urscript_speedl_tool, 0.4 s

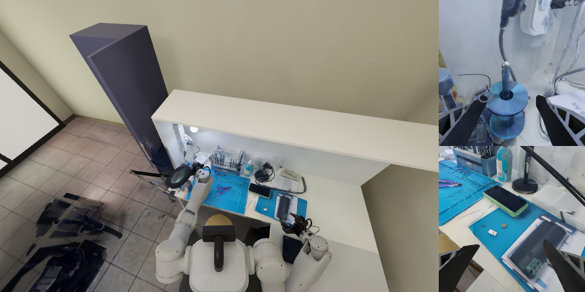R 388 1101 325, -27 58 77, 94 -2 34, 82. L -277 1147 751, -59 39 71, 77 -1 64, 64. Camera 1251, -2 77 64, 100 3 0

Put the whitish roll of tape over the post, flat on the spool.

speedl(in_tool([0.000, 0.000, 0.000, 0.00, 0.00, 0.00]), a=5) # right
rq_move(0) # right
speedl(in_tool([0.023, 0.031, -0.164, -0.01, -0.01, 0.04]), a=5) # left
rq_move(61) # left
